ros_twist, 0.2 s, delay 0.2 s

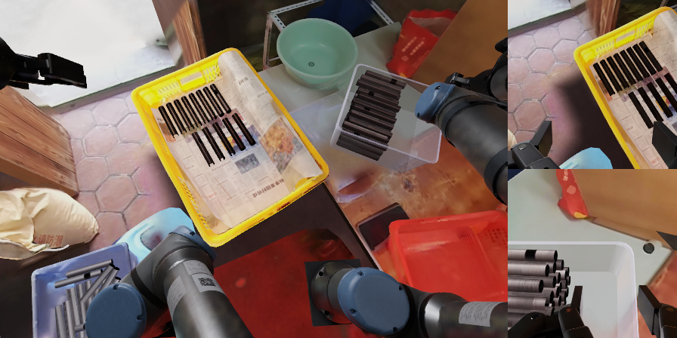R 504 -611 221, 56 -19 -81, -40 -91 -6, 50. L 375 301 432, 50 0 -87, -1 -100 -1, 87. Camera 71 -3 759, 38 -4 -92, -6 -100 2

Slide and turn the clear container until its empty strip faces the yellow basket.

right_twist: {linear: {x: 0.017, y: -0.041, z: -0.063}, angular: {x: -0.01, y: 0.00, z: -0.07}}
right_gripper: {position: 0.050}
left_twist: {linear: {x: 0.000, y: 0.000, z: 0.000}, angular: {x: 0.00, y: 0.00, z: 0.00}}
left_gripper: {position: 0.087}
